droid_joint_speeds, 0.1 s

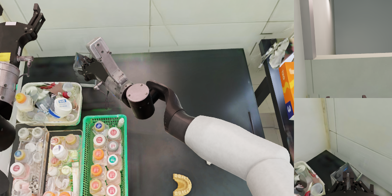R joints 58 -6 -92 -40 69 -7 -7, 608 206 145, 69 66 -29, 69 -72 0, 6. L joints -6 21 -6 -125 -27 40 10, 539 287 431, 100 0 2, 0 -100 0, 71. Camera 111 23 897, 44 0 -90, 0 -100 0

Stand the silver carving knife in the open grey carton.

[0.00, 0.00, 0.00, 0.00, 0.00, 0.00, 0.00, 0.74, 0.00, 0.00, 0.00, 0.00, 0.00, 0.00, 0.00, 0.00]
